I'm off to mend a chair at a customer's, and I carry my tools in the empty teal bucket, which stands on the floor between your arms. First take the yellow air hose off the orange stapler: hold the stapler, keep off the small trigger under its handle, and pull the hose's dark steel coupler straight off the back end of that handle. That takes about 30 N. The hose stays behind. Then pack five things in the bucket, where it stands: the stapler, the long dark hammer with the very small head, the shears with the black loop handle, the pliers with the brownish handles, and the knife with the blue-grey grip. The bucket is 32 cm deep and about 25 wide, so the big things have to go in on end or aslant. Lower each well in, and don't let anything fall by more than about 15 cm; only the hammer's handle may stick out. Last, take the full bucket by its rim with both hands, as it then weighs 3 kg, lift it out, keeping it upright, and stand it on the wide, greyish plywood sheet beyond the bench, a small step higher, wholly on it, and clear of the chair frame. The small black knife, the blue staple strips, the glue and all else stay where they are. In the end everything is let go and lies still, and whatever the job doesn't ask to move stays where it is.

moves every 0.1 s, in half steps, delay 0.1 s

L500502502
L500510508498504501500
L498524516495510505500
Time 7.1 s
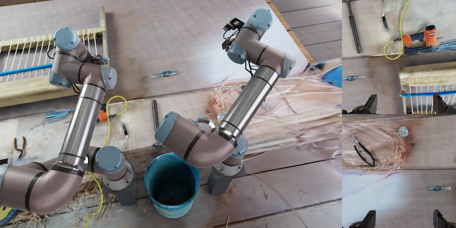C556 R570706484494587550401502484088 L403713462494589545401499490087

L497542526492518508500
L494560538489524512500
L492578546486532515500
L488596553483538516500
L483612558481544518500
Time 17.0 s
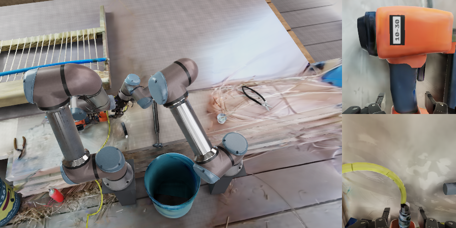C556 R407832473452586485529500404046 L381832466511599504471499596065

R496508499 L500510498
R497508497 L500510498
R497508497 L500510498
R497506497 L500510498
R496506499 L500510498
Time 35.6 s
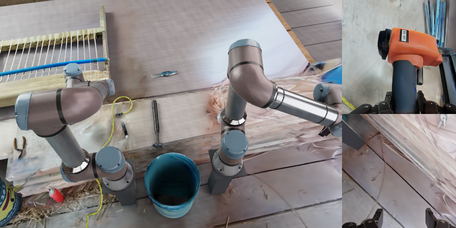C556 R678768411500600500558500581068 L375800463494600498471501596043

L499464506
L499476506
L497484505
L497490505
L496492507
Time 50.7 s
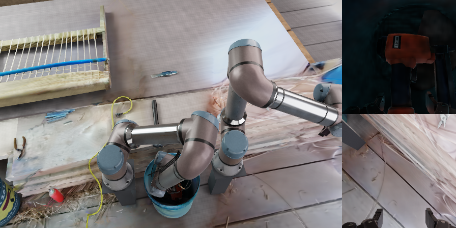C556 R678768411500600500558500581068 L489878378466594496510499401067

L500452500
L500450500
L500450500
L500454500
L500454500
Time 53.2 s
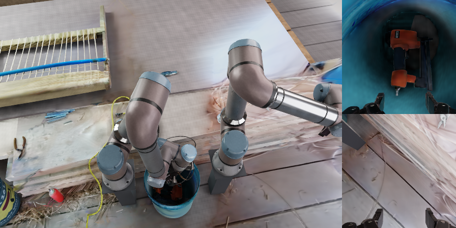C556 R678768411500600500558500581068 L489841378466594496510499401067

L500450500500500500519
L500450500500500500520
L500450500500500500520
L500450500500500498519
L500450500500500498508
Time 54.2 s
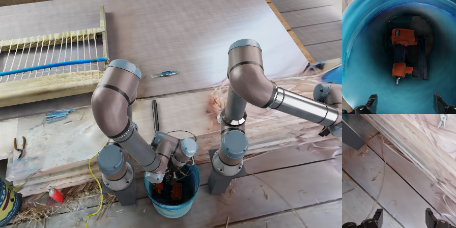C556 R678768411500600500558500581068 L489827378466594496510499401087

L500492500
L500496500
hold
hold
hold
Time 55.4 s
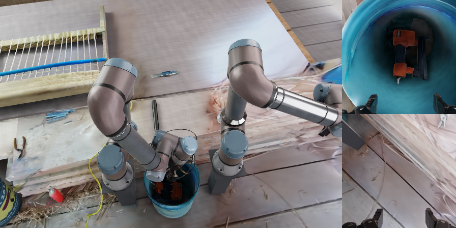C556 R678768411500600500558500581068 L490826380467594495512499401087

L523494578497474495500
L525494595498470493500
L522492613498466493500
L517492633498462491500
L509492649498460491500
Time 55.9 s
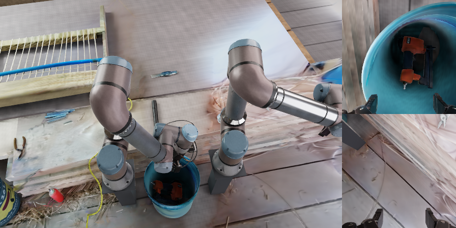C556 R678768411500600500558500581068 L494825394471595489527497404087

L496492668498456491500
L481490685499452489500
L463490701499450489500
L441490714501446488500
L415488724501444488500
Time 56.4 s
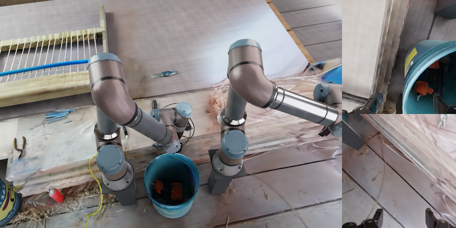C556 R678768411500600500558500581068 L492824421480596482550494413087

L385488731503442488500
L403490677502456490500
L378490677504454491500
L349490676506452491500
L309490686508448492500
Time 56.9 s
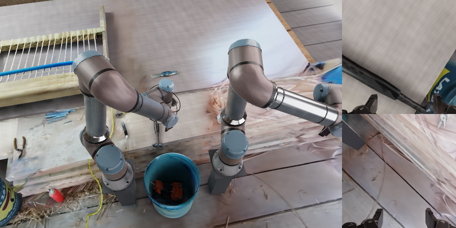C556 R678768411500600500558500581068 L477822451490597480570492429087

L340492647505458495500
L310492645507454496500
L279490637507452496500
L316492603505462495500
L278490602507456496500
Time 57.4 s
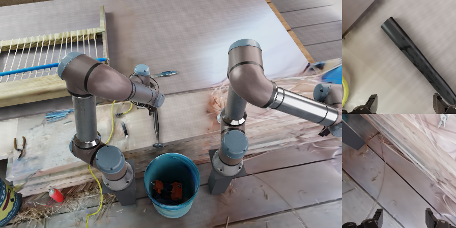C556 R678768411500600500558500581068 L452821472498598482584492446087

L244490589509454496500
L289492565507462498500
L250492555509458498500
L220490535508454500500
L271492522506462500500
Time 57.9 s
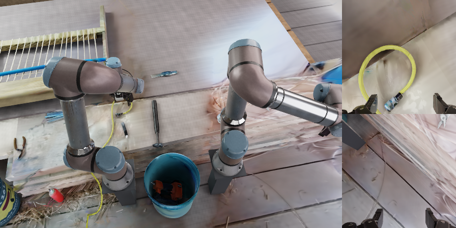C556 R678768411500600500558500581068 L419820485503599486594492465087

L239492503508458500500
L214490480508456502500
L269492475506464501500
L242492452506460501500
L226492425508458502500
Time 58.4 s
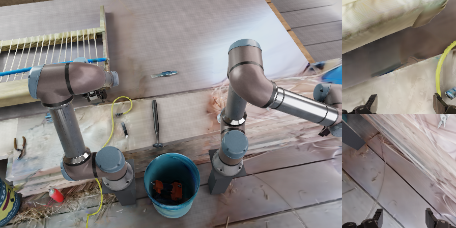C556 R678768411500600500558500581068 L380819486505599491599494486087

L280492433506466501500
L260492407505462503500
L252492382505460503500
L303492400503468503500
L290492376505466505500
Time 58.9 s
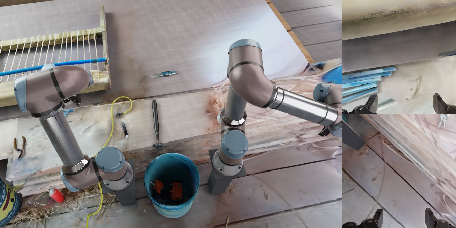C556 R678768411500600500558500581068 L343818475505600495600495506087

L290492355505466505500
L335494379503472505500
L327494360503470505500
L331494345503470505500
L330492328503468505500
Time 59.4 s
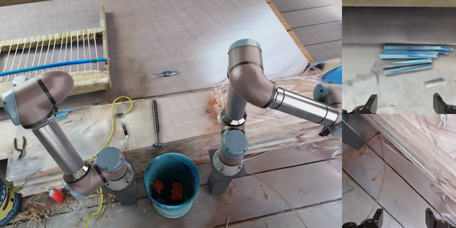C556 R678768411500600500558500581068 L314817456503600498597497522087

L336492317503468505500
L354494320501470504500
L376494334501474504500
L399496354501478502500
L423496381501482502500
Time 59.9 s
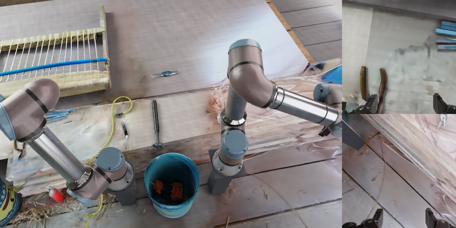C556 R678768411500600500558500581068 L290817428501600499592499538087

L446496412501488502500
L467498444500492500500
L481498468
L490498483
L496498491
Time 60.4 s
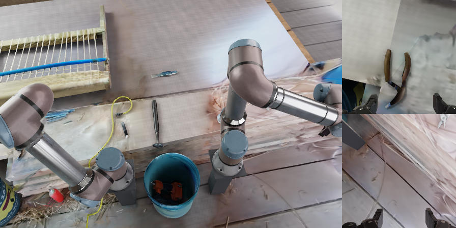C556 R678768411500600500558500581068 L283816418500600500590500543087

L499498496
hold
hold
hold
hold
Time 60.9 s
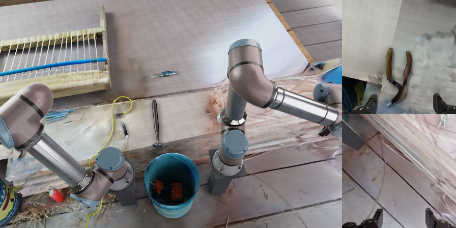C556 R678768411500600500558500581068 L283816417501600500590499544087

L496508507
L491518512
L487528519
L484536523
L483538527
L483540527
L483536525
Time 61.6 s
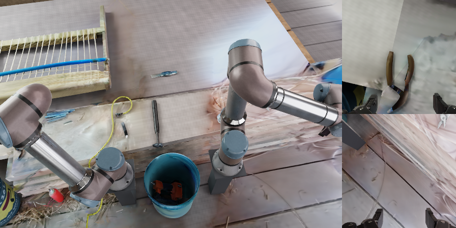C556 R678768411500600500558500581068 L281820420501600500590500544087

L483538525
L483538525
L483538527
L483540527
L483540527500502502500
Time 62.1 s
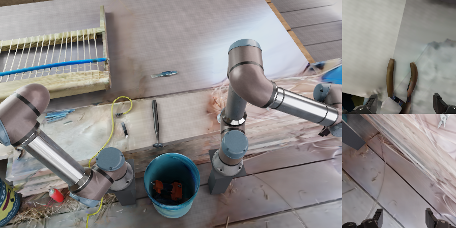C556 R678768411500600500558500581068 L278825423501600500590500544087

L483542527
L485538525
L489540520
L492544514
L496540509
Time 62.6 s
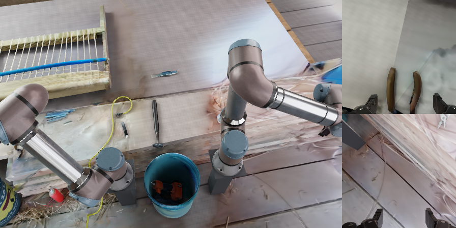C556 R678768411500600500558500581068 L276831426500600499590500543087

L499540506
L499540504
L501534502
L501530502
L501520502500500500460
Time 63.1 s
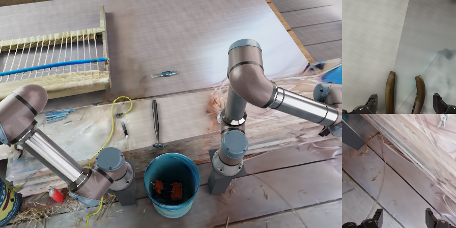C556 R678768411500600500558500581068 L275837427500600499590500543087

L501514502500500500460
L502508500500500500460
L502506500
L502504500500500500460
L504498501500500498460
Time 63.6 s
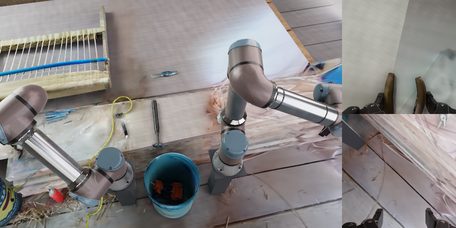C556 R678768411500600500558500581068 L275838427500600499590501543067

L504498501500500498460
L504498501500500498460
hold
hold
hold
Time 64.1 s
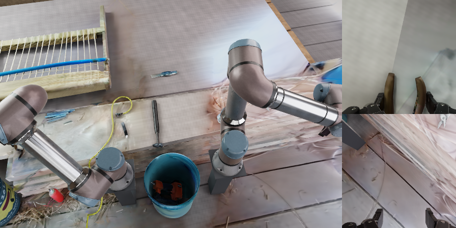C556 R678768411500600500558500581068 L276838427501600499590500543067

hold
L498488500
L498476500
L498464500
L500458500
L500454500
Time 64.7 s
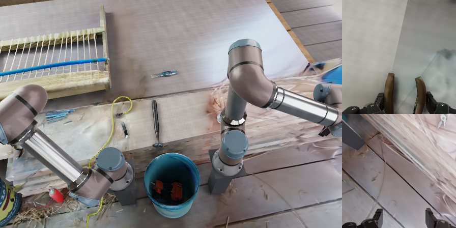C556 R678768411500600500558500581068 L276836427501600500590499543067

L500452500
L500452500
L500450500
L500450500
L500450500
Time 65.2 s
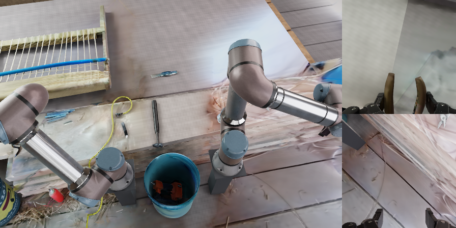C556 R678768411500600500558500581068 L276828427501600500590500543067

L500450500
L500450500
L500450500
L498452500
L498452501
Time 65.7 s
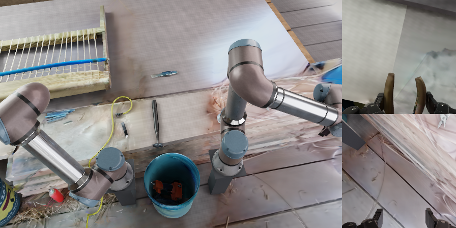C556 R678768411500600500558500581068 L276820427501600500590500543067

L498452501
L500450500
L500450500
L500450500
L500450500
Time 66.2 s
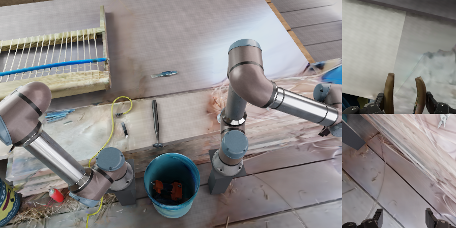C556 R678768411500600500558500581068 L276813427501600500590500543067

L500450500
L500450500
L500450500
L500452500
L500464502
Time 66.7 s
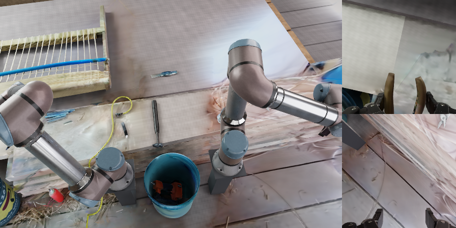C556 R678768411500600500558500581068 L276805427501600500590499543067

L500476502
L498486501
L500492502
L500496500
hold
